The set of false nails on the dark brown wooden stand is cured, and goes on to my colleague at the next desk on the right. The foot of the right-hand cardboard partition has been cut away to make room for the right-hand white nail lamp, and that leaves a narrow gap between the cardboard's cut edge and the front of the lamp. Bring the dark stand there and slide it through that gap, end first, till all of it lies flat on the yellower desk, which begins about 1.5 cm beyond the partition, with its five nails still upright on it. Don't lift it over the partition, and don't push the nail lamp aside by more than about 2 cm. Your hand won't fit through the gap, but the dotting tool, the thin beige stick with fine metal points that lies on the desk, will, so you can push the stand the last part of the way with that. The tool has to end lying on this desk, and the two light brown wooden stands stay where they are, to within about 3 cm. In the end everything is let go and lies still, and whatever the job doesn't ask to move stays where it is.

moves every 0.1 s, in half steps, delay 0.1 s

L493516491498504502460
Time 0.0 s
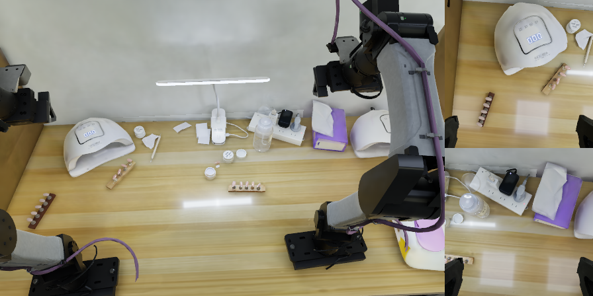C553 R566620382493588547599500514089 L391623361494590544599500513090

L486532483496510504460
L477554470495514506467
L473558463501516506487
L477546470505518507493
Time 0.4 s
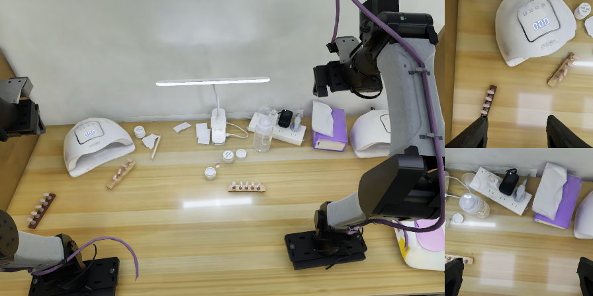C553 R566620382493588547599500514089 L389631357495592538599501512041

L478544476507520507500
L476546480509520507500
L476550480508520505500
L476552476508520505500
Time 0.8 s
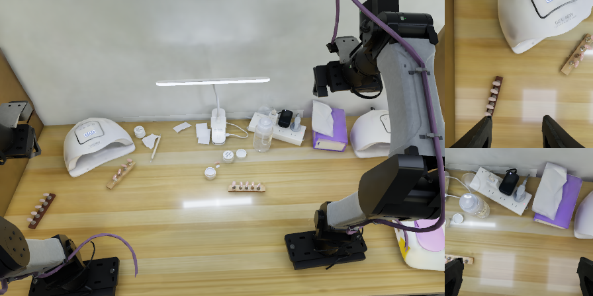C553 R566620382493588547599500514089 L384641350496593536600502507037

L474552478509522507500
L476552480507520507500
L476552478507522507500
L474552480509522507500
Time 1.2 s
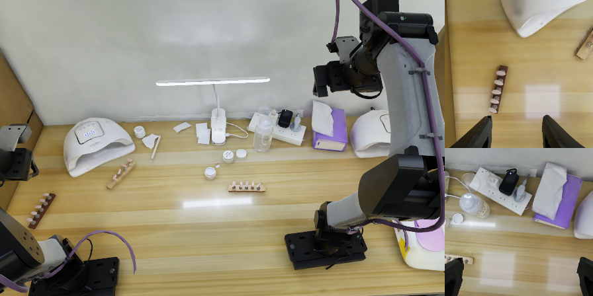C553 R566620382493588547599500514089 L380652343497594535600503502037

L474552480509522507500
L474552478509522507500
L472554479509524509500
L474552480507522509500
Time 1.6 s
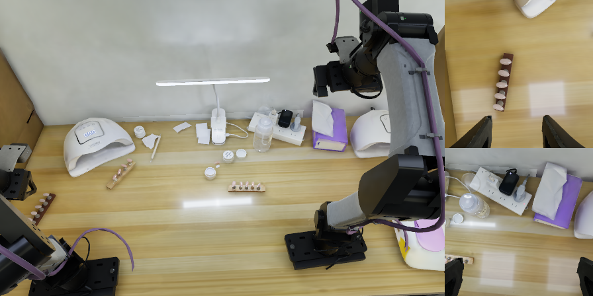C553 R566620382493588547599500514089 L376663337498594535600504496037

L476554482505522507500
L477550486506520505500
L479546486506518503500
L483538490508518503500
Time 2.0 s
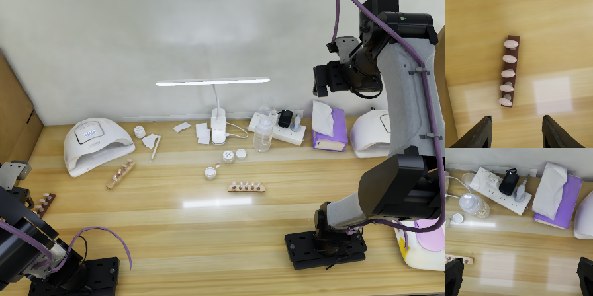C553 R566620382493588547599500514089 L372672332499594534599505490037

L488524497508514503500
L492518499508514501500
L494516499506512501500
L496518498506510499500
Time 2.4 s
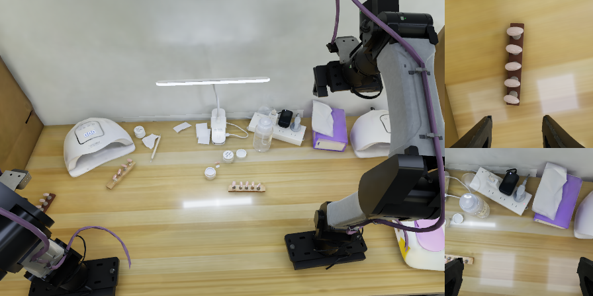C553 R566620382493588547599500514089 L369677330499594534599507485037

L500518498504510496500
L502516498504510496500
L500514498504508496500
L502516496504508496500
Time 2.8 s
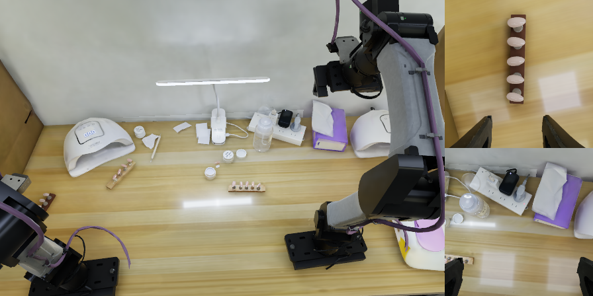C553 R566620382493588547599500514089 L368680329499594534598507481037

L504512498506506497500
L508506503506506497500
L508502505506504497500
L507500507507504495500
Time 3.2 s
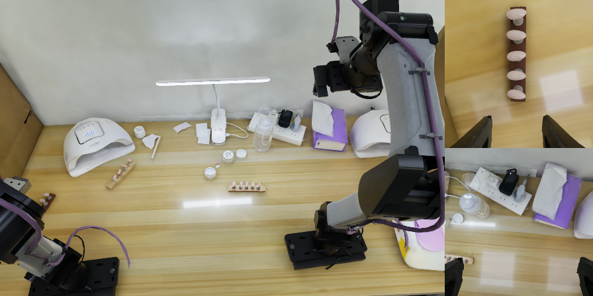C553 R566620382493588547599500514089 L367681328499594534598508480037

L510500505507502495500
L510500505505502494500
L510500505504502496500
L508500503
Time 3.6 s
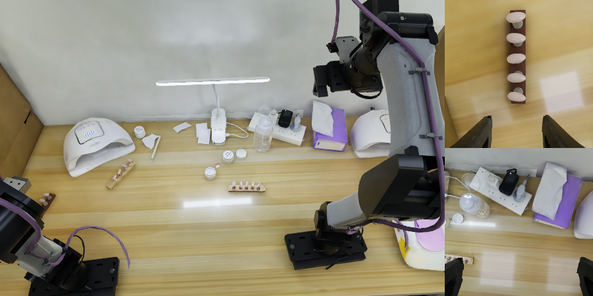C553 R566620382493588547599500514089 L367681328500594535597508479037

L506502501
L504500498
hold
hold
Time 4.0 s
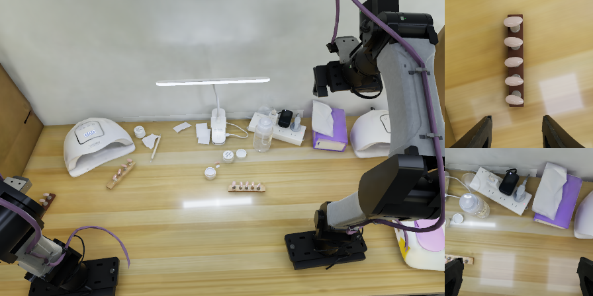C553 R566620382493588547599500514089 L368681329501593536597507478037

hold
L494522497
L488540495
L486542497
L482538502
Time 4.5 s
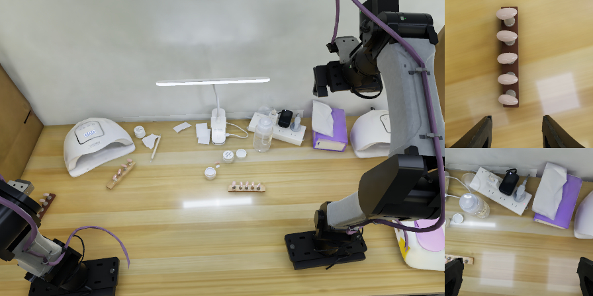C553 R566620382493588547599500514089 L369685327504594535598504479037

L477528508503500506500
L479528508503500506500
L483526507
L485520507501500506500
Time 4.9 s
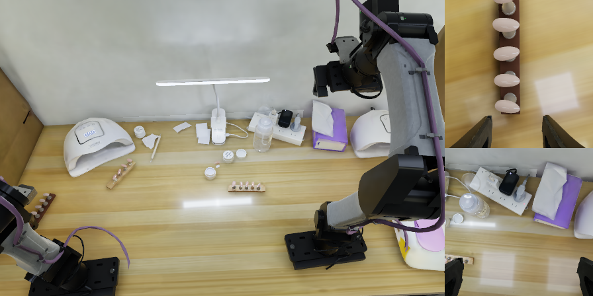C553 R566620382493588547599500514089 L368690327504594535598504479037

L485514507
L487512507
L489516505
L493518505
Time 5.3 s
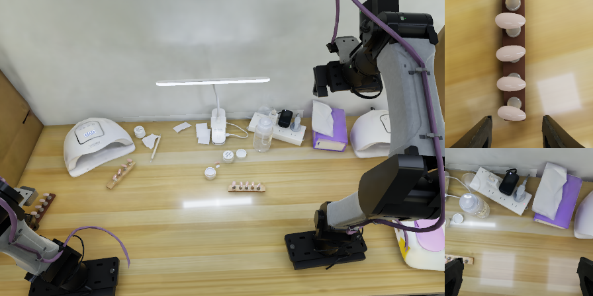C553 R566620382493588547599500514089 L367693328503593536598505479037

L493516505
L491510505
L491504505
L494502503
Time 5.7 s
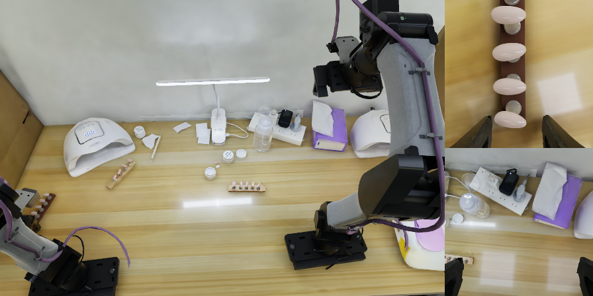C553 R566620382493588547599500514089 L367695328503593536598505479037

L496502504
L496502504
L496502504
L496502502
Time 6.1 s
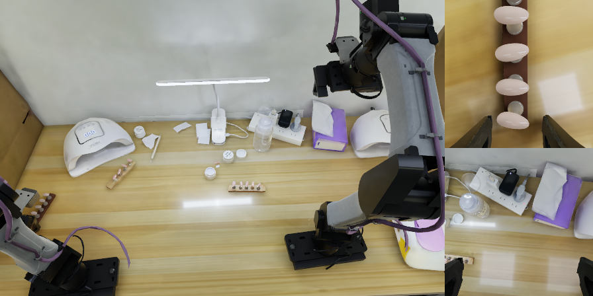C553 R566620382493588547599500514089 L366695328502593536598506479037

hold
hold
hold
hold
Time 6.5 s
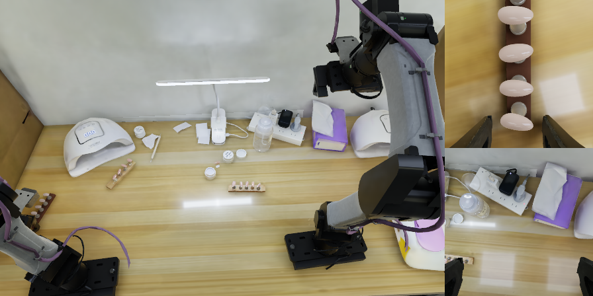C553 R566620382493588547599500514089 L366695328502593536597507479037

L500500500500500500462
L500500500500500500462
L500500500500500500483
L500500498500500500483
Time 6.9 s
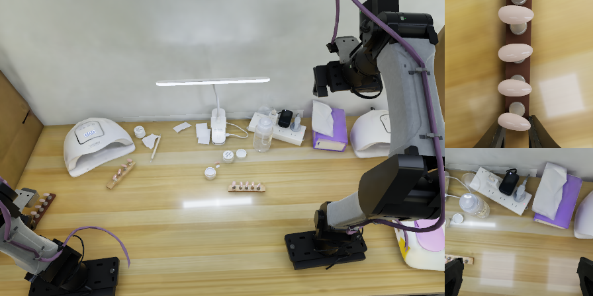C553 R566620382493588547599500514089 L366695328502593536598507479017

L500500500500500500483
L500484500
L500470500
L504440500
L504414504
L533396513
L567396516
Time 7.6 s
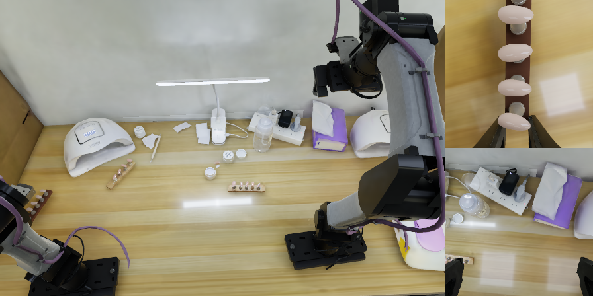C553 R566620382494588547599500514089 L365688329500593537597509479017

L595426517499500494490
L601452511497498490490
L595474511495494489490
L594488509495490491490
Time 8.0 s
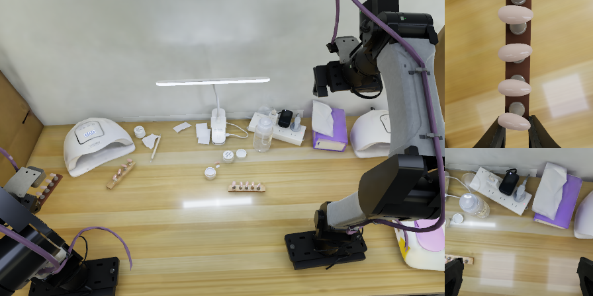C553 R566620382494588547599500514089 L378676333501593538596510473017

L592494508495488493490
L586494508496486496490
L579494511496484498490
L575496513498482498490
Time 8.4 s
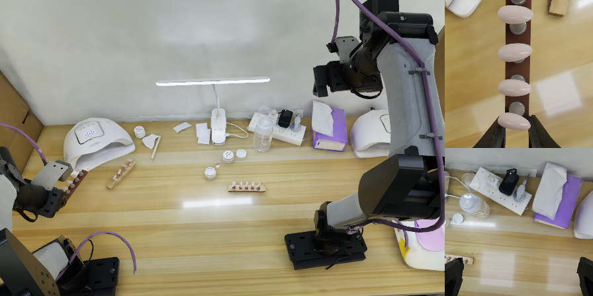C553 R566620382494588547599500514089 L395674336504593536595508470017

L573496517498482500490
L569496518500480500490
L566494522504478502490
L564492528506476503490
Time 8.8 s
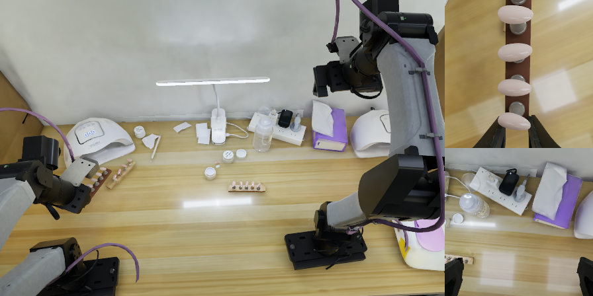C553 R566620382494588547599500514089 L410675338505595532594506466017

L565490536508476503490
L564488542510476501490
L568480552514478501490
L573472559518478500490
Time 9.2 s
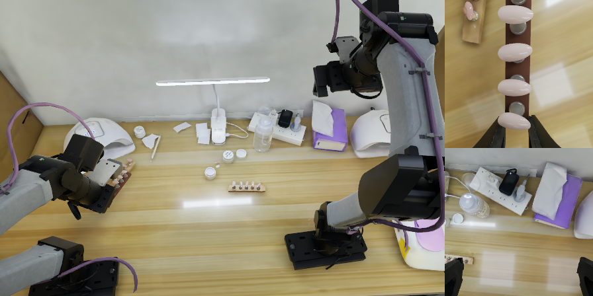C553 R566620382494588547599500514089 L423678338503596527594506467017

L579470561520480498490
L581472560520482496490
L581476558518484496490
L583478556518486496490
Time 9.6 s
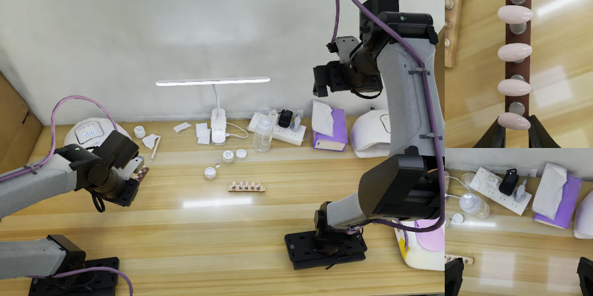C553 R566620382494588547599500514089 L436677342501596528595508469017

L587480556518488496490
L587486554516488495490
L587490554516488495490
L588494552516490495490
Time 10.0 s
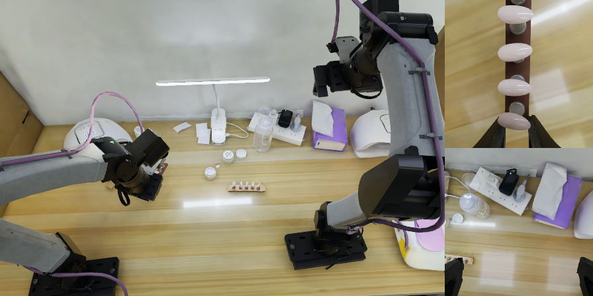C553 R566620382494588547599500514089 L449678347500596529595509470017

L582508550516492495490
L576522547514492495490
L566528544514492495490
L550516541514494495490
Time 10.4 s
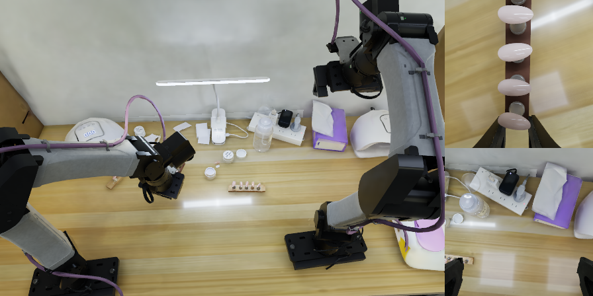C553 R566620382494588547599500514089 L461684350499596529595509472017

L537512538517494493490
L525510534517496493490
L519514532514496495490
L514518525512496499490
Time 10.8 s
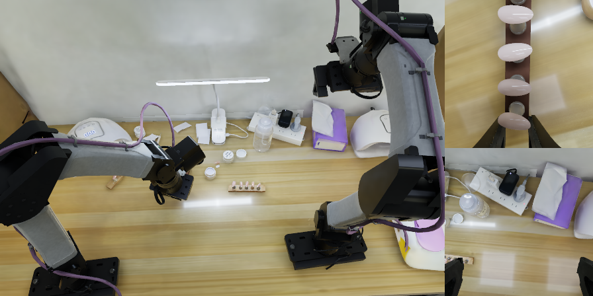C553 R566620382494588547599500514089 L466689353501595531596508473017

L506518521510496501490
L503514516510498501490
L501510516510498501490
L501510516510498501490
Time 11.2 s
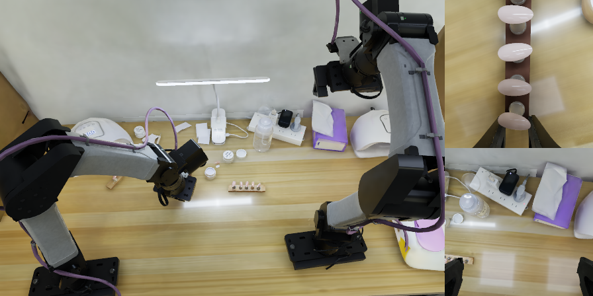C553 R566620382494588547599500514089 L467692353501595531596508473017

L501512516510498501490
L499514514510498501490
L499510514510498501490
L497506510508498503490
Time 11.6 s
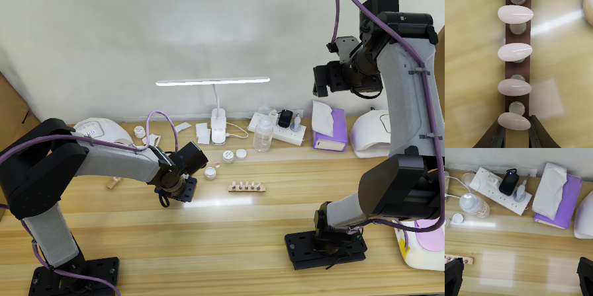C553 R566620382494588547599500514089 L468694354502594533596507474017

L495504508506498505490
L493504505504498504490
L491504505
L491504505
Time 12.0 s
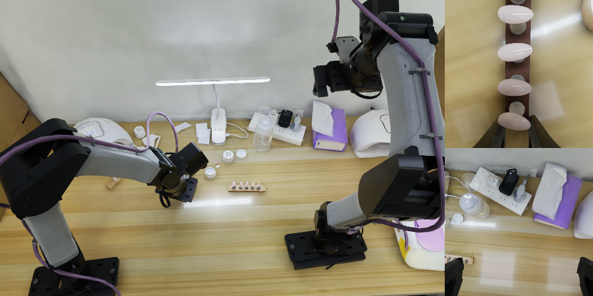C553 R566620382494588547599500514089 L468695355503594534596507474017

L491502505
L492502503
L494502501
L496502500
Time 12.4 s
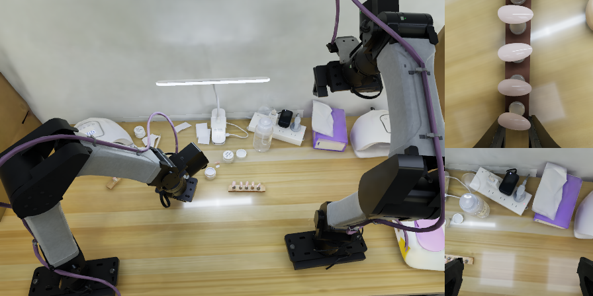C553 R566620382494588547599500514089 L468695355502594535596508475017

hold
hold
hold
hold
R485508491502504500460 L500500498500500500516
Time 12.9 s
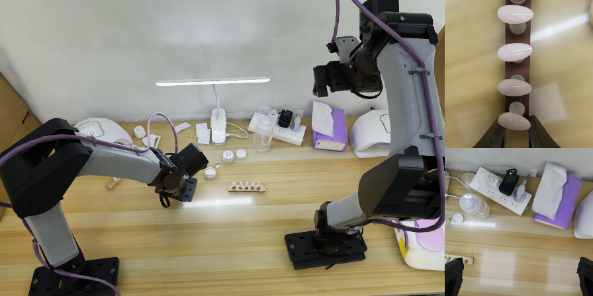C553 R566620382494588547599500514089 L467695356501593536596509475017

R472518479504508500460 L500500498500500500516
R453528466506510501468 L498490498500500500514
R446528459510514501487 L500478500
R455522466510516501493 L502474500
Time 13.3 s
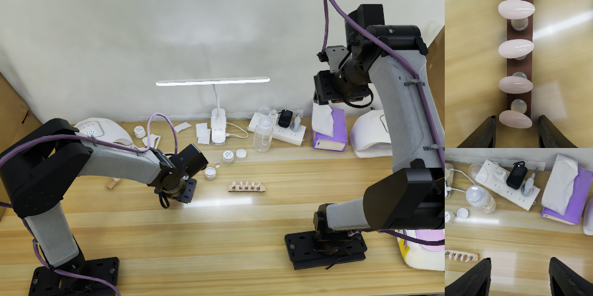C553 R559624378493588546599500515042 L467696355500594535596510475031

R459524470510520501500 L504454500
R458528472510524501500 L506434501
R451534467510522501500 L508416501505500494500
R470520479510522501500 L514424505507500493500
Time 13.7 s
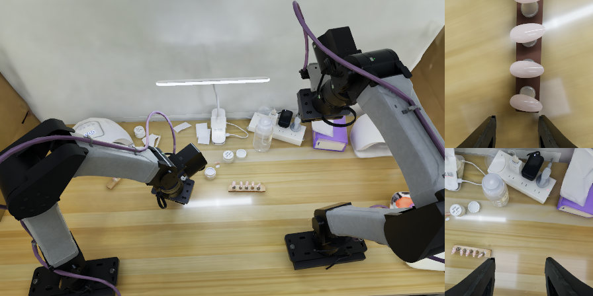C553 R549630371493588548599500514038 L465693353497594533596512475031

R474518482510526501500 L502422500505500494500
R468522479512526501500 L484422495502498496500
R453534468510522501500 L475410492502496496500
R470524477510522503500 L484422497505496494500
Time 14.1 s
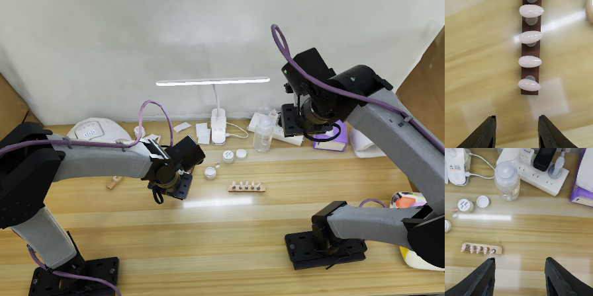C553 R540635365495587549599499511038 L464685352498594533596511475031

R473520484512528503500 L470438495505496494500
R467524483514528501500 L449456491502494496500
R450534473512524499500 L431460488502494496500
R467526485510522501500 L445468489
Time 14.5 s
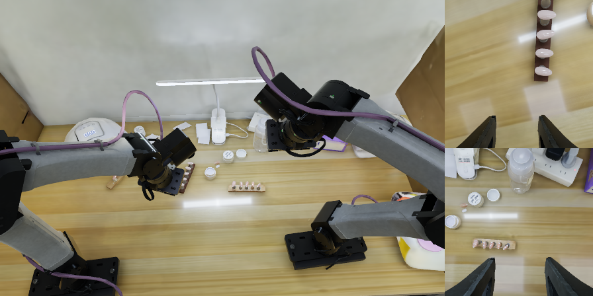C553 R532640359496586551600500507038 L459677351498594535597510478031

R469524489512526501500 L447476487500500498500
R465526487514524503500 L445484487
R448536479512520499500 L429488483500500498500
R465530487510520499500 L449484487
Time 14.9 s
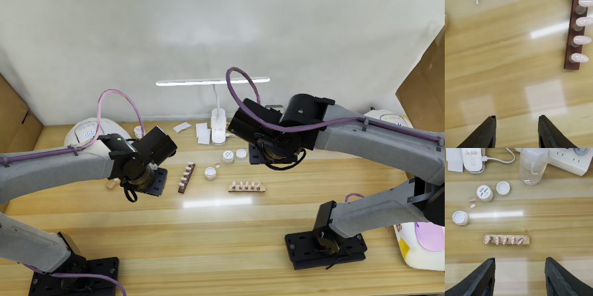C553 R523645354499585553600499502038 L448675349496594534598511482031

R464526495512522501500 L453484488
R458526494514520503500 L449486487500504496500
R443536489514518499500 L433490484
R456526494512514501500 L453488488
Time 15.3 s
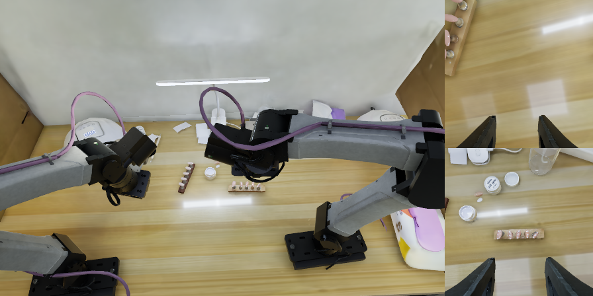C553 R517651351503584554600499497038 L440675347495594534598511484031

R452520502514516503500 L455488486500506496500
R445516507516516505500 L451490485500506496500
R429524506516514503500 L435490482500502496500
R447520505514510503500 L455490486500506496500
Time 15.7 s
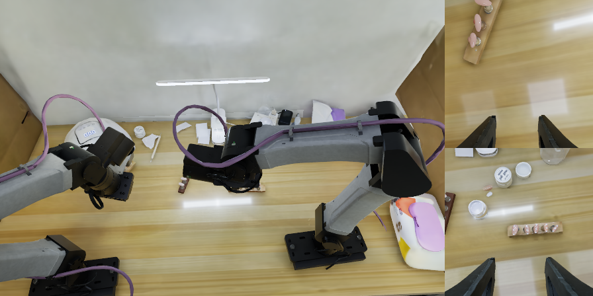C553 R506659349506583555600498491038 L428675345494594533599510488031

R447516511514510503500 L469490489500508496500
R442516515514510503500 L473492489500510496500
R426526517514512501500 L465492489502506496500
R447522513512508499500 L477490492502506496500
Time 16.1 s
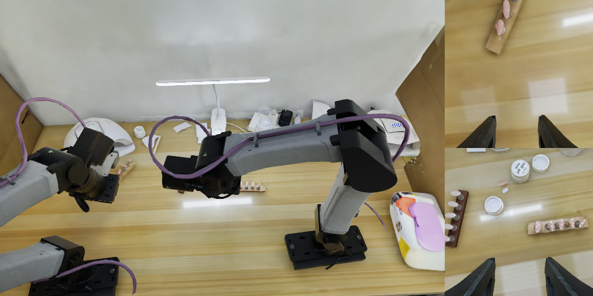C553 R498663349507582556599499488038 L421674343494594532599510490031

R449522513512508499500 L494490495502510496500
R445520513514508499500 L506492501502510496500
R430528514514510499500 L508492503502508496500
R451524512512508497500 L506492503504506496500
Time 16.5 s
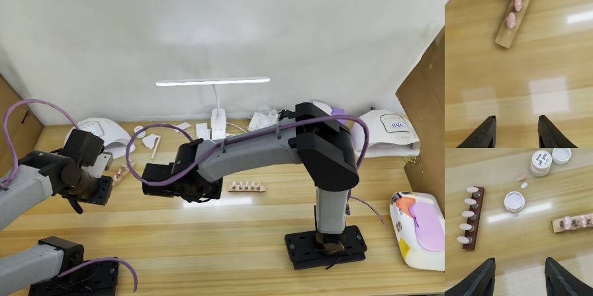C553 R486670350509581558599500484038 L418674341494595532599510489031

R457522510512508497500 L506492503504506496500
R461516512512508495500 L506492503504504496500
R457516512512508495500 L504494502
R469518509513506491500 L502496502
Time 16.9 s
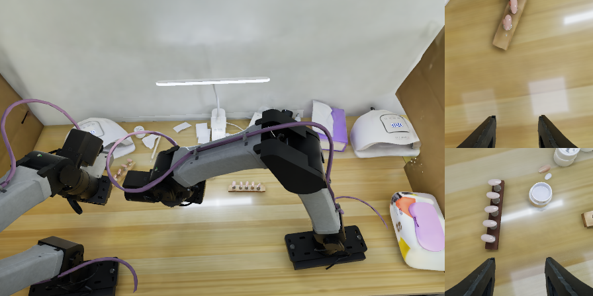C553 R476675351510580559598502480038 L418674341496594533599509487031

R489510507511504491500
R495506508511504489500
R497502508511504489500
R493504507511504489500
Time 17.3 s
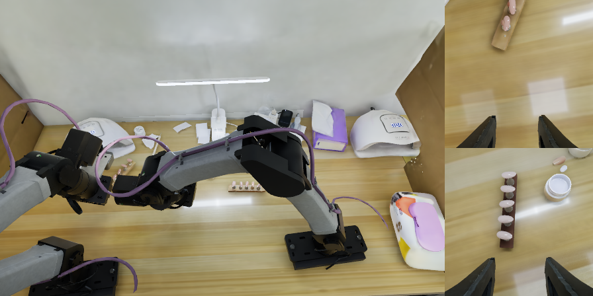C553 R471678351511580559597503478038 L419673341497594533599508487031

R499506508511504489500
R501504506511504489500
R501504508511504489500
R499504506509504489500
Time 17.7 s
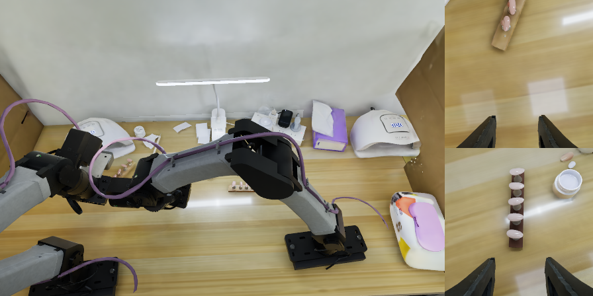C553 R467680352512579560597503476038 L419673342497594533599508487031

R505502507509502489500
R512500505509502487500
R516496505509500487500
R516496505509500487500
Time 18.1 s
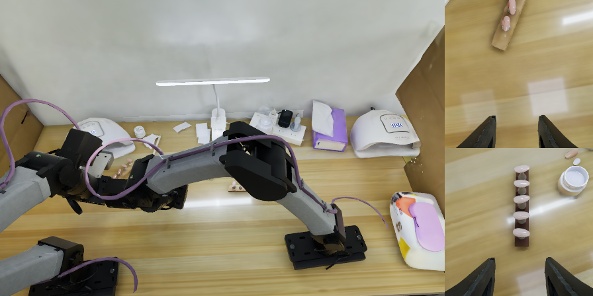C553 R466681352513579560597504474038 L419673342497594533599508487031

R516496505509500489500
R516496505509500489500
R512498503507500491500
R508498503505500492500
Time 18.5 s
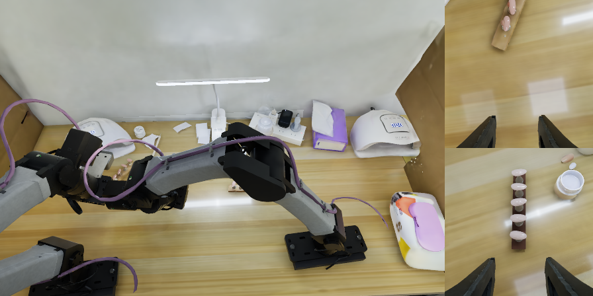C553 R467681352515577562597501474038 L419673342497594533599508487031

R506498503
R502498502
hold
hold
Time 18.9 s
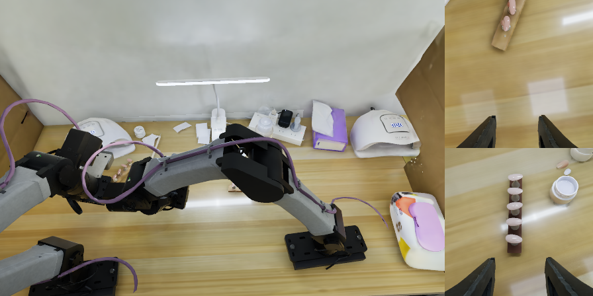C553 R468680352518575563597499474038 L419673342497594533599508487031

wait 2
R497514508
R495530516
R494544520
R494552520500502502500
R498542518
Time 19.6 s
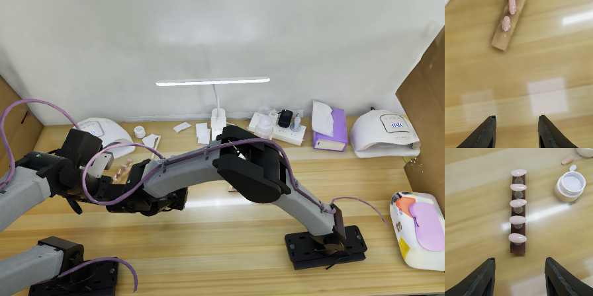C553 R467684353517575563597500474038 L419673342497594533599508487031

R501538516
R503532514
R503532514
R505532512
